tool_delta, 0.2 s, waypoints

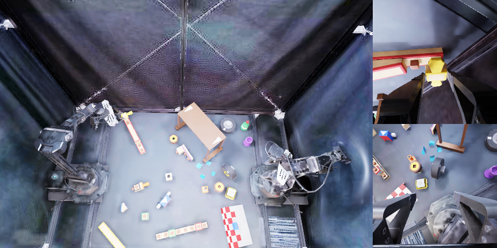R 373 991 248, -52 85 12, 49 17 85, 61. L -326 1191 599, 44 86 25, -49 0 87, 30. Camera 1245, 3 91 42, 100 -3 0

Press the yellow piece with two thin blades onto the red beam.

R500500500500500500500 L504498505501501500487
